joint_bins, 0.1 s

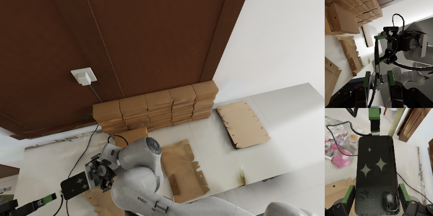R joints 73 35 -26 -76 71 137 -94, 441 467 367, -1 80 -59, 95 20 25, 75. L joints -72 -50 115 -85 -28 70 38, 400 613 395, 25 -95 -16, -22 -22 95, 29. Camera 290 204 1060, 50 -13 -86, -25 -97 0

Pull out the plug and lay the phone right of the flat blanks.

128 128 128 128 128 128 128 105 128 128 128 127 128 128 128 88
